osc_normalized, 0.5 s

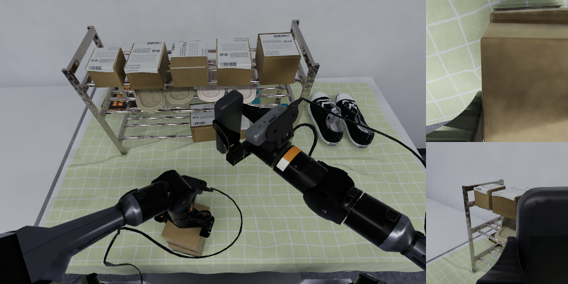R 300 -16 406, 73 69 0, 69 -73 -1, 62. L 172 101 105, -4 2 -100, -30 -95 -1, 99. Camera -5 7 749, 58 3 -82, 0 -100 -3

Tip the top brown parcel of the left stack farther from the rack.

[0.000, 0.000, 0.000, 0.000, 0.000, 0.000, 0.58, 0.000, 0.000, 0.000, 0.000, 0.000, 0.000, -0.78]
